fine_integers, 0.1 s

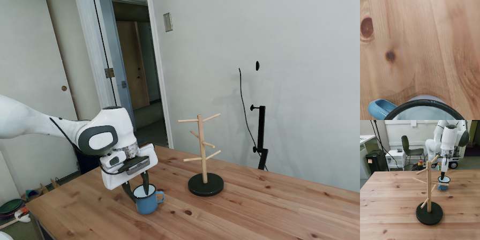R 476 5 82, 5 -7 -100, -97 22 -7, 45. Camera 64 -542 542, 76 59 -28, 58 -80 -12
47603,513,8230,19488,-24556,1424,4473

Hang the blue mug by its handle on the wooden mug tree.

47008,1657,7438,19436,-24679,82,4544
